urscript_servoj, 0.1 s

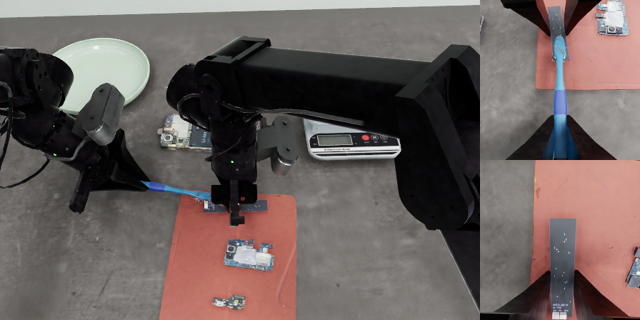R joints 44 132 110 -67 1 136, 331 2 15, -2 1 -100, -100 5 2, 19. L joints -7 113 79 -53 45 91, 348 132 52, -10 -69 -72, -99 16 -1, 10. Camera -75 21 612, 63 -5 -78, -7 -100 0
servoj([0.7703, 2.2974, 1.9235, -1.1732, 0.0162, 2.3674]) # right
rq_move(200) # right
servoj([-0.1290, 1.9646, 1.3730, -0.9210, 0.7776, 1.5815]) # left
rq_move(227) # left

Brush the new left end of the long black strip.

servoj([0.7700, 2.2970, 1.9197, -1.1796, 0.0318, 2.3755]) # right
rq_move(213) # right
servoj([-0.1417, 1.9750, 1.3831, -0.9043, 0.7802, 1.5615]) # left
rq_move(255) # left
